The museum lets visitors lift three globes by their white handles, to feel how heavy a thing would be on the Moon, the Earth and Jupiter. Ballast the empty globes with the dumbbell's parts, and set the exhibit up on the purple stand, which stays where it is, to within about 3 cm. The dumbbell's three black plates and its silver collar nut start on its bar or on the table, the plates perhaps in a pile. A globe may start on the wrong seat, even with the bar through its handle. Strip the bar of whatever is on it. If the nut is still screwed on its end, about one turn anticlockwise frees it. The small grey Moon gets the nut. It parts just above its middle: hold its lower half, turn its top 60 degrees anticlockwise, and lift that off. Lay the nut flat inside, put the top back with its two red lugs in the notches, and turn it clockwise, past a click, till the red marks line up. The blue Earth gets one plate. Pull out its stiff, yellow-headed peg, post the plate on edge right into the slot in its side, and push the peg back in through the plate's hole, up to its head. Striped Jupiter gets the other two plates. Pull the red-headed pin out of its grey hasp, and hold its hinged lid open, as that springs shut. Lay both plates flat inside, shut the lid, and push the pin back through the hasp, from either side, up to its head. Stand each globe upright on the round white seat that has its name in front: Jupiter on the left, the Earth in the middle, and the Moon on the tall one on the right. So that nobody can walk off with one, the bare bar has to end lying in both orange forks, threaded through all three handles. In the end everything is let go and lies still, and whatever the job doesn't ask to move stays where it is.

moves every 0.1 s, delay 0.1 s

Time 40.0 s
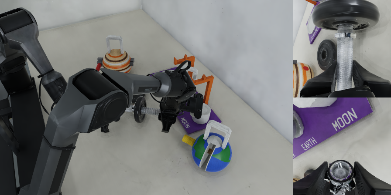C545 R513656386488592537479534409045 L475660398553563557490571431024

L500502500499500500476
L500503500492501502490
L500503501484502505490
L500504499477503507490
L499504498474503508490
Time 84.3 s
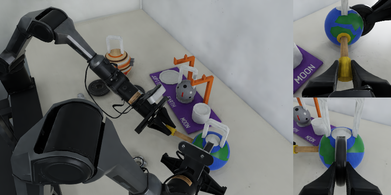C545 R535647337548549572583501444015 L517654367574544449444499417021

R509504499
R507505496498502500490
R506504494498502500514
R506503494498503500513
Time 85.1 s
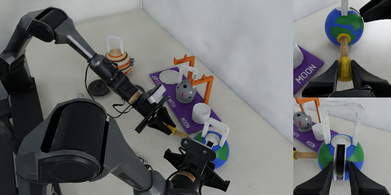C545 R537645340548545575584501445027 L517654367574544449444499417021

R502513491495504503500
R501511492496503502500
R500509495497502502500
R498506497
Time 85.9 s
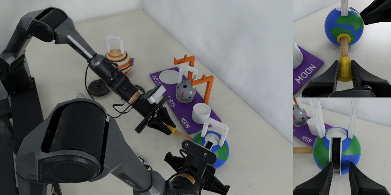C545 R537647337550550571582500443027 L517654367574544449444499417021

hold
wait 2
R499487500
R498475500501500499500
R502467510502500499500
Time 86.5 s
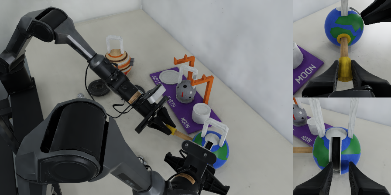C545 R537645337550550571581500442027 L517654367574544449444499417021

R506464521503499498500
R509467525502499498500
R512479528502498498540
R515490528501499498540
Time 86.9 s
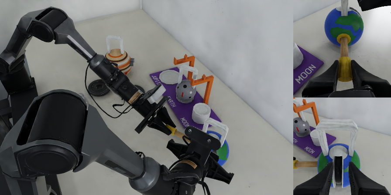C545 R539637342551548572581501442035 L517654367574544449444499417021

R516499525500499499540
R516505522500500500527
R511503514500500499514
R506500507
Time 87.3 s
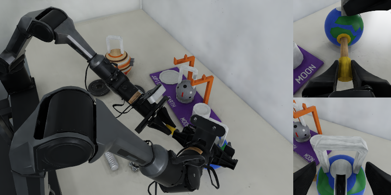C545 R543638350550547573582501443087 L517654367574544449444499417021

R504497504
R503496503
R503496503500500499460
R503496503500500499460
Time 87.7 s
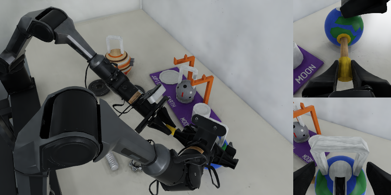C545 R544639350550547572582501443082 L517654367574544449444499417021

R502496502500500499460
R501497502501500500460
R501498501501500500460
R501497501500500500460
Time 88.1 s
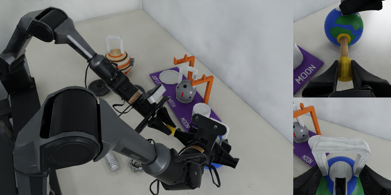C545 R544638350550547572582500443062 L517654367574544449444499417021

R501498501
R501498501
R501498500
R501498500
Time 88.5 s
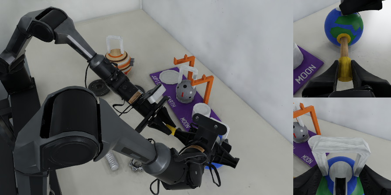C545 R544638351550548572582500443062 L517654367574544449444499417021

R501498500 L508500492
L516500485
L522500480
R499499501 L523500481
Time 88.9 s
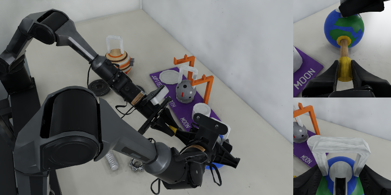C545 R545638350551548572582500442062 L520654365574544450444500417021

R498498502 L516500485
R498499502 L513501487
R498499502 L512501488
R498499502 L512500488
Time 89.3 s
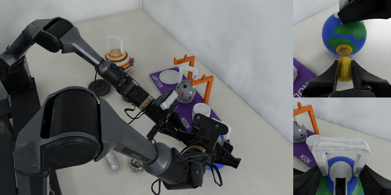C545 R545638350551548571582499443062 L527654361574544450444501417021

R498499502 L509500489
R498499502 L507500490
R498499502 L507500491
R497499504 L508500491
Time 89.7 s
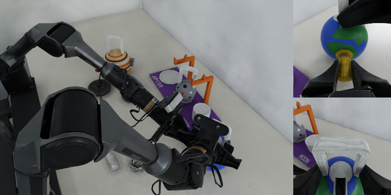C545 R546638349552548571581498442062 L529654359574544449443502418021

R496499505 L508501491
R495499506 L507501493498499502490
R495499506 L504500494498499502490
R496499505 L502501496
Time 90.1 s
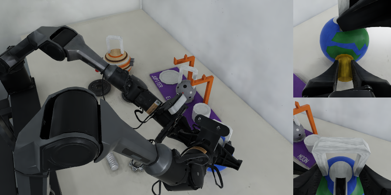C545 R546638349552548571581498441062 L532654357574544449443501418021

R496499505 L502501496
R496499505 L501501496
R495499505 L501501496
R495499505 L501501496
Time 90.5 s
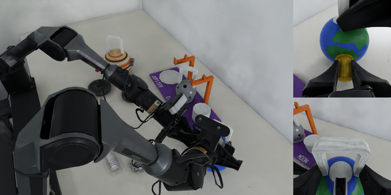C545 R546638349552548570581499441062 L532654357573545449442502418021

R496499505 L501501496
R496499505 L501500496
R496499505 L501501496
R496499504 L501501496
R496499504 L501501496
R496499505 L501501496
R496499504 L501501496
R496499504 L497500501
R496499504 L493500505498498501490
R496499504 L493501505498498501519
R498499502 L495501502498499501519
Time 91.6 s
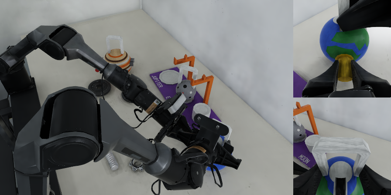C545 R545638350551548571582499442062 L531654358574545450443501418022

L498500500498500500515
R505499494
R505499494
R505499494
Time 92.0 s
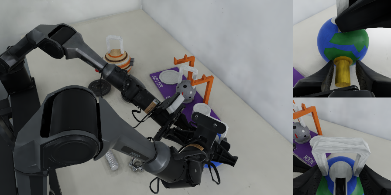C545 R544638352549548573582501443062 L530654358574545450444500417039

R505499495
R505499495 L489492508
R504500496 L479486517
R504499497 L479485519
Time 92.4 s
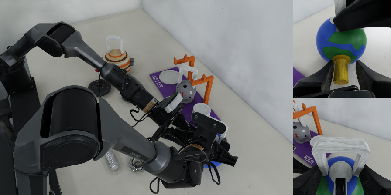C545 R543638352549548573583501444062 L526652359573545448442499418039

R504499497 L488481524503492501500
R504500497 L495480529508486503500
R503500497 L502475541511481506500
R503500497 L505473547513479509500
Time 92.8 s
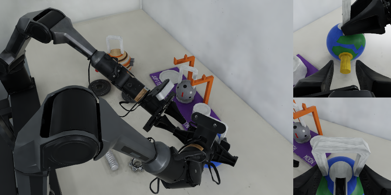C545 R543638352549548573583501444062 L523645366577546456449502414039

R503500497 L506476550511482510500
R503500497 L505481541508488510500
R503500497 L505478545506492511500
R503500498 L504478547503494512494
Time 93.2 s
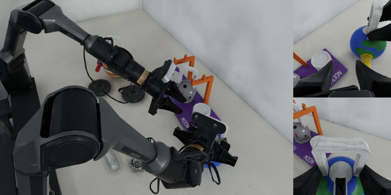C545 R543638352549548573583501444062 L525636378579556475464509407039

R502500498 L503479548501495511494
L502480546501497509500
L501488531501499507500
L501489531500500506500
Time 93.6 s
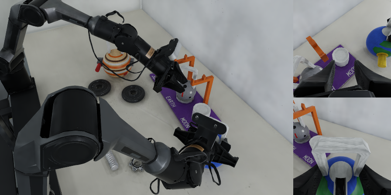C545 R544638351549548573582501443062 L527628393574564480468507405034

L501488535499499505500
L501487537498500505500
L501489532498499504500
L500492528498500503500
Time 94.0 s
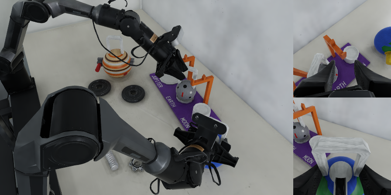C545 R544638351549548573582501443062 L528624403572567480469505405034

L499494524498500503500
L499496521499500503500
L499496519
L499497517499499502500
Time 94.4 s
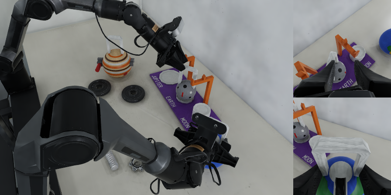C545 R544638351550548573582500443062 L528622411571567479469502405034

L499499514
L499499512
L499498511
L499498511499500502500
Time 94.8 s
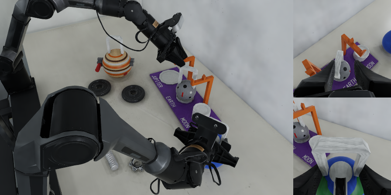C545 R544638351550548573582500443062 L529621414571567479470501405034

L499499512
L499500509
L499502506
L499503503
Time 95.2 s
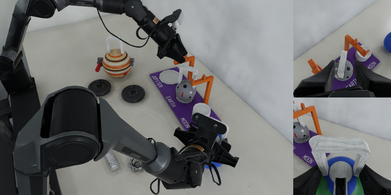C545 R544638351550548573582500443062 L529620417571567479471501404034

L498504502
L498504502
L498504502
L499504503
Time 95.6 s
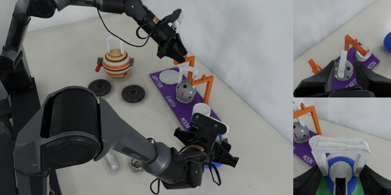C545 R544638351550548573582500443062 L528620417570568479470501405034

L500503502
L500503501
L500503500
L500503500
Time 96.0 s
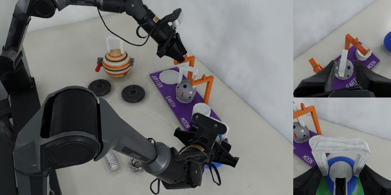C545 R544638351550548573582500443062 L528620417570568478470500404034

L500502500
hold
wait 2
L507508497
L512515494
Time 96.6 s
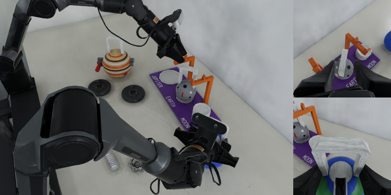C545 R544638351550548573582500443062 L529621417570568478470500405034

L514519493
L511515494
L511510493
L512505493
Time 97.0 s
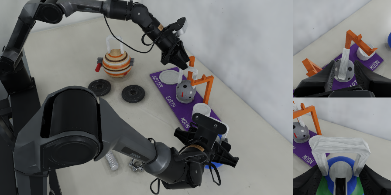C545 R544638351550548573582500443062 L532627417568570478470499405034

L512504494
L510504495
L507503496
L507502496
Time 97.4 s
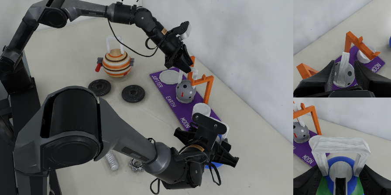C545 R544638351550548573582500443062 L534630415568569478470499405034

L508502497501501498500
L509503496
L506502496
L503501496
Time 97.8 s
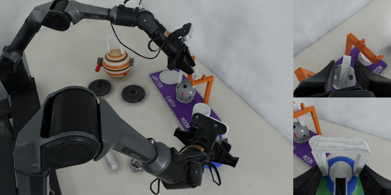C545 R544638351550548573582500443062 L537631415569569478470499405034

L501499497
L500499497
L500499496
L500499497500500500466
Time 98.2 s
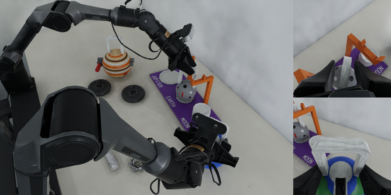C545 R544638351550548573582500443062 L537631415569568478470499405034

L500499498500500500466
L500499500500500500481
L500500500500500500487
L500500500500500500487
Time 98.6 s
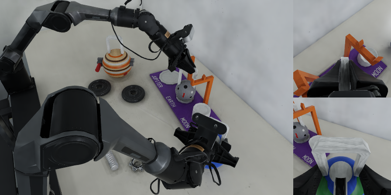C545 R544638351550548573582500443062 L537631414569568477470499405013

L500500501500500500487
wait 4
L500495500
L500490500
L500486500
L500484501
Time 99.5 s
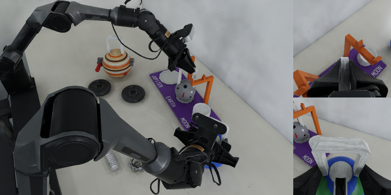C545 R544638351550548573582500443062 L537630414569569477469499405013

L501487501
L501491501
L501493501
L501494501
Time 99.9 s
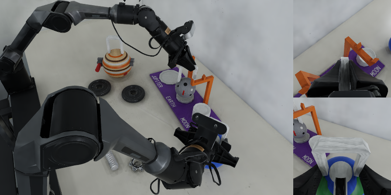C545 R544638351550548573582500443062 L537628414568569477469499405013

L491492497
L480490492
L473487488
L472482485500500496490
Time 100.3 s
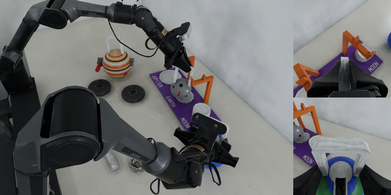C545 R544638351550548573582500443062 L532629413566571478470499405013

L472480485499500495490
L472481486499499496490
L480484479499497496490
L487486472499495497490
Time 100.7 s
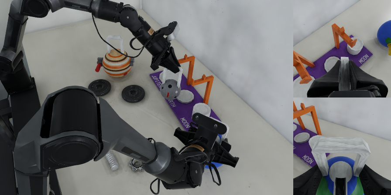C545 R544638351550548573582500443062 L522626408567571478469499405013

L495489464499492497490
L498492461499491497490
L499493460499490497490
L500494460499489497490
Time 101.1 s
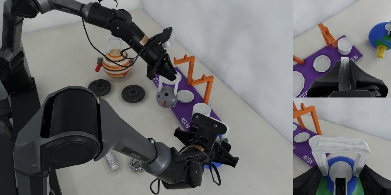C545 R544638351550548573582500443062 L519625395569571484478499402013

L499496459498489497490
L496501459499488498490
L496502472499491499490
L493504472499490500490
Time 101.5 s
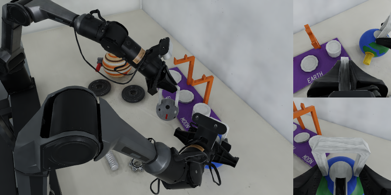C545 R544638351550548573582500443062 L518624383572569491488499401013

L492505471500490500490
L491506471499489500490
L491509474500491499490
L493511481500493499490
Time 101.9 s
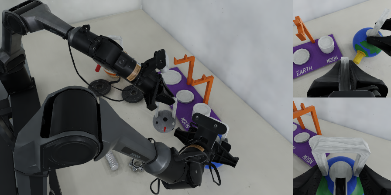C545 R544638351550548573582500443062 L515627371572570499500499400013

L496511488500494499490
L497509492500495499490
L498506493500496499490
L499502495
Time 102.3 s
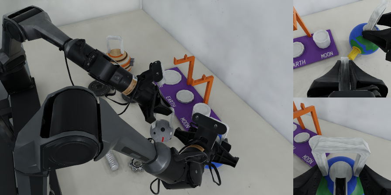C545 R544638351550548573582500443062 L513632368572570503506498400013

L499502498
L500504500
L500506501
L500509500
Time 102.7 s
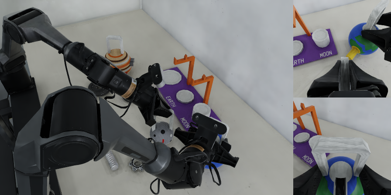C545 R544638351550548573582500443062 L513632367572569504508498400013

L499510499
L500507498
L500504498
L500502498
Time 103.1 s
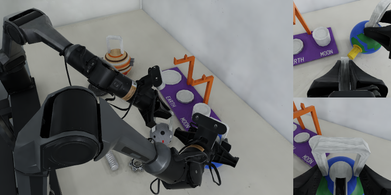C545 R544638351550548573582500443062 L513634368572569505508499400013

L499502498
L499502498
L499503498
L500502498
L499502498
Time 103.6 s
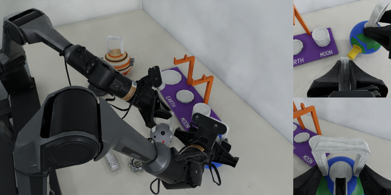C545 R544638351550548573582500443062 L513634367573569505507499400013

L499502499
hold
hold
hold
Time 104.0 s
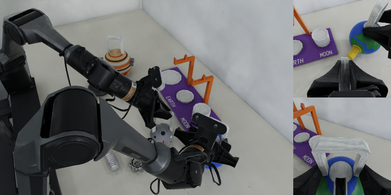C545 R544638351550548573582500443062 L513634367573568505507499400013

L499501500500500501521
L499501500500500500521
L499501500500500500515
hold
L501498501
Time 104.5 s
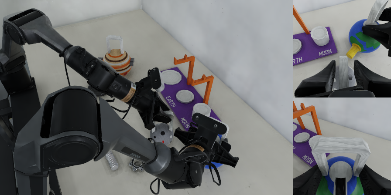C545 R544638351550548573582500443062 L513635367572569504507499400032

L501497501
L501497501
L501498501
L501498501
R500481502501500499490 L489486501
R499463503 L478473500
R496453511503499499490 L473470505500503501500
R493445523506496497490 L474472510499506501500
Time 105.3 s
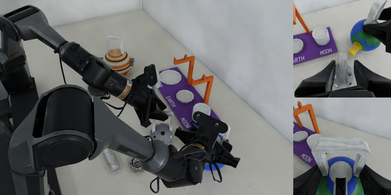C545 R545635349551551569581499441062 L508629367573568503506498400032

R490443533508494496490 L476478514499509501500
R489456529507494497490 L485487509499507501500
R485461531507492498490 L485488511499508500500
R482463534506491497490 L481486513498510499500
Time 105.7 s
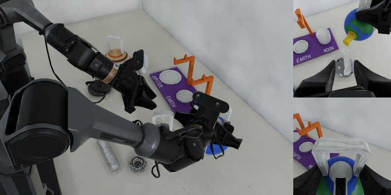C545 R543624355550547572582499443062 L502623369572569497498499400032

R480460538506490497490 L477484516498512499500
R483463532506491497490 L484486512498509499500
R479466534506490497490 L483486511498509498500
R475469537505488497490 L478487512497510497500
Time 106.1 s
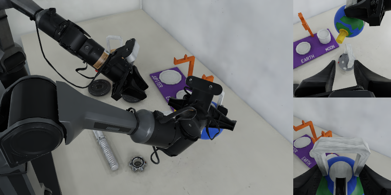C545 R539618364545546577586499450062 L496618374572568489486498401032

R471470541505486497490 L473485514497511496500
R476472534505488497490 L480488511498508497500
R472475534505487498490 L480488510498508496500
R468477535505486499490 L477488511498508495500
